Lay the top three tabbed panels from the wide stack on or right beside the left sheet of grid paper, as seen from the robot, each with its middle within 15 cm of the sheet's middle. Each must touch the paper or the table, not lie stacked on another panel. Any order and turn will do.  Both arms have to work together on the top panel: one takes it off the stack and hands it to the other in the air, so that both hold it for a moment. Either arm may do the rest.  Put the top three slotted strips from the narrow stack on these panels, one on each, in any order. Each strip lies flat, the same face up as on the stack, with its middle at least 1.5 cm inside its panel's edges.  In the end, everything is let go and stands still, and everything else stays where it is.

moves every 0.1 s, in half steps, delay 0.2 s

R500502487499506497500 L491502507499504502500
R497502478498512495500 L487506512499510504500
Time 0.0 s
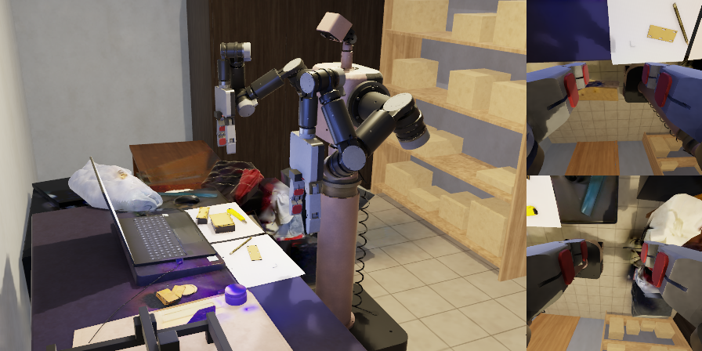C520 R460673808501600498464502593104e474620837 L529670613499600502468498595103e558617599

R499506451495524490500e493478502 L469508527500520511500e509494486
R499510425493534485500e491474495 L451512542499530515500e508496488
R495512407491544478500 L435516551498538518500
R495514388490550475500 L421520565498546523500
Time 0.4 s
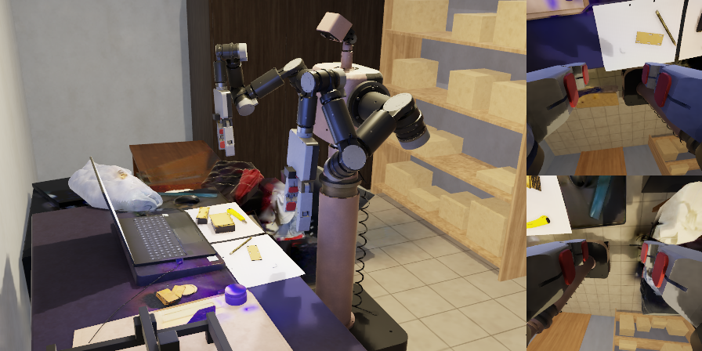C520 R460674797508599493479508597105e473618834 L521670620491600503483495598106e558618599

R498514382490550475500 L419522573501548526500
R500514381488550474500 L420522575503548527500
R500514381488552474500 L426524576505550527500
R498516382489552473500 L429528579510550527500
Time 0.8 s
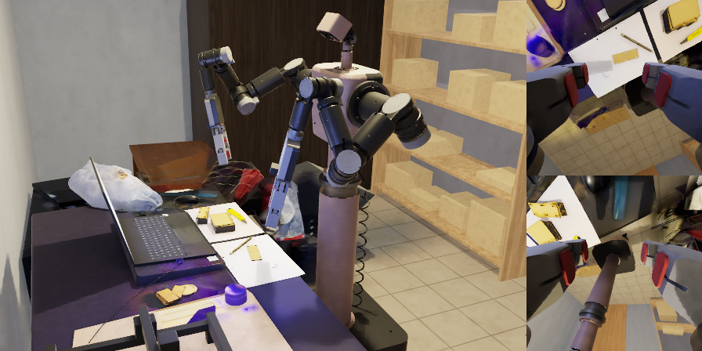C520 R461677770522595479519517597105e473615824 L501674636472595511521495598106e558624602

R498516382489550473500 L438532580514548526500
R498518382490550473500 L442532579518548526500
R499518383490550475500 L448532579523546525500
R499516383488550474500 L455536579525544524500
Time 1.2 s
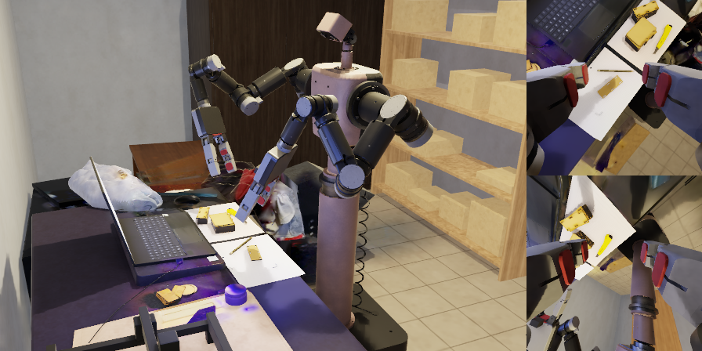C520 R460680743529587460558518580105e475617815 L485678655460585534560496580106e562635604

R499518383489550473500 L459536579526544522500
R499520383489550473500 L462536578527544520500
R498526393489544477500 L468530567522538516500
R500534406491540478500 L473524556519530513500
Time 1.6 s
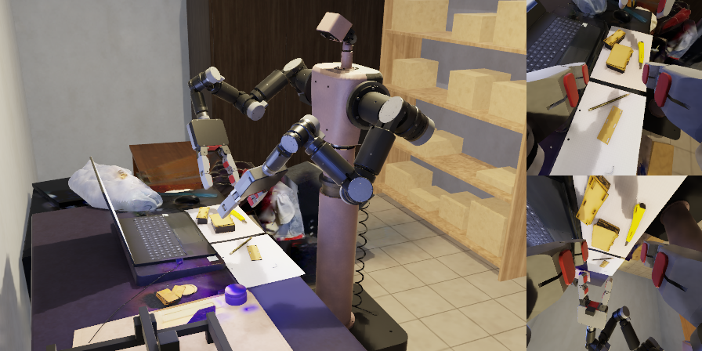C520 R461683715526576441586509550105e480625808 L475685672463568563585498552106e565642607

R499542442495526485500 L482516538514520509500
R501550475498512493500 L492510523507512505500
R498544495501506496500 L498506512504506501500
R496536505 L501504503
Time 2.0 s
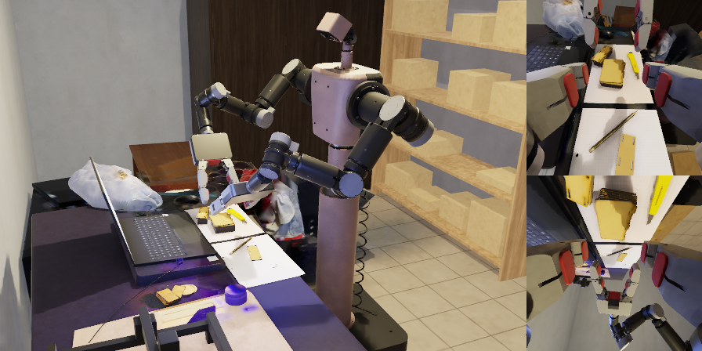C520 R461691700522570432595501532105e486633804 L470688681469558576593502537106e560639611

R494520506 L503504499
R495508507 L504504499
R494506506 L506506500
R494506506 L504506499
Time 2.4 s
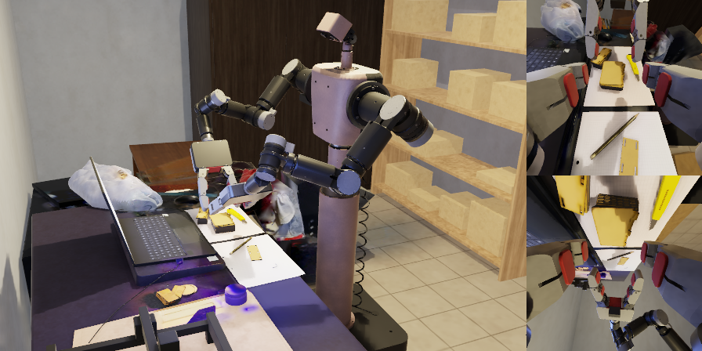C520 R462695700522570432595500531105e487635804 L469688681469557576593501537106e559638612

R494504506 L502504501
R494504506
R497504503
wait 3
R498506499
R498512499
R496524499501500498500
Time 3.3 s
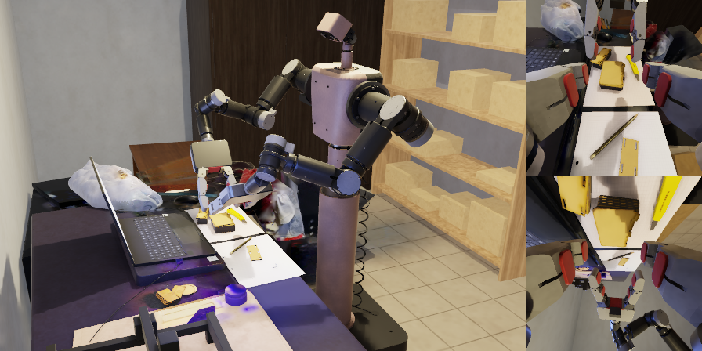C520 R461696700522571433595500531105e486634803 L470688681469557576593501537106e559638612

R494532498501498496500
R498528499
R498520499
R500518500
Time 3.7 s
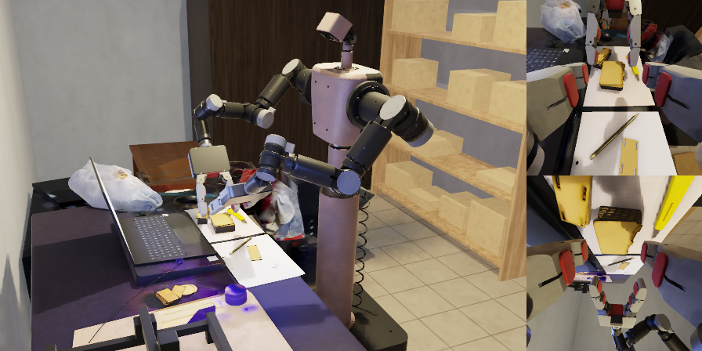C520 R460701700523571433595499531105e486633803 L470688681469557576593501537106e559638612

R502514501
R500506500
hold
hold
